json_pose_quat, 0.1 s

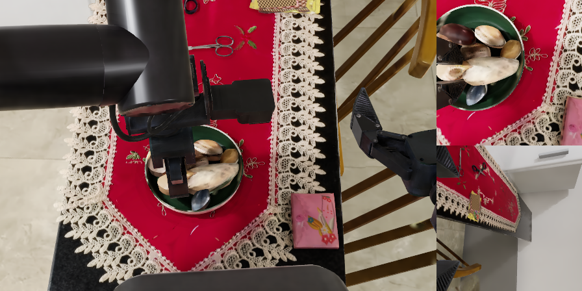R 479 -217 204, 95 15 -25, 15 -99 -2, 103. L 435 65 22, -1 0 -100, -99 -13 1, 21. Camera 0 -5 879, 50 1 -87, 0 -100 -1
{"right": {"position": [0.479, -0.217, 0.204], "rotation": [0.055, -0.790, -0.056, -0.608], "gripper": 0.103}, "left": {"position": [0.435, 0.065, 0.022], "rotation": [0.003, 0.751, -0.660, -0.001], "gripper": 0.021}}

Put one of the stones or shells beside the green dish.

{"left": {"position": [0.434, 0.065, 0.031], "gripper": 0.000}}
